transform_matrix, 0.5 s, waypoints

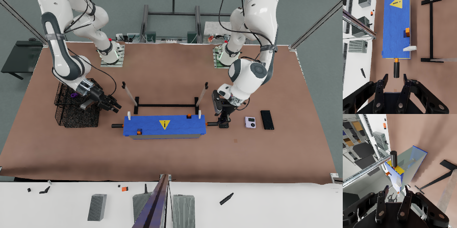R 590 -285 286, 44 77 -46, -70 -2 -71, 54. L 640 299 277, 27 -16 -95, -96 -3 -27, 52. Camera 868 27 1050, -31 0 -95, -1 100 0
right matrix: 0.563 -0.701 0.439 0.590 -0.634 -0.025 0.773 -0.285 -0.531 -0.713 -0.458 0.286; gripper: 0.054
left matrix: -0.017 -0.963 0.269 0.640 -0.987 -0.027 -0.161 0.299 0.162 -0.268 -0.950 0.277; gripper: 0.052

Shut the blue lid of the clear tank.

right matrix: 0.559 -0.717 0.417 0.575 -0.624 -0.032 0.781 -0.289 -0.546 -0.697 -0.465 0.292
left matrix: -0.017 -0.963 0.269 0.640 -0.987 -0.027 -0.159 0.299 0.160 -0.268 -0.950 0.277
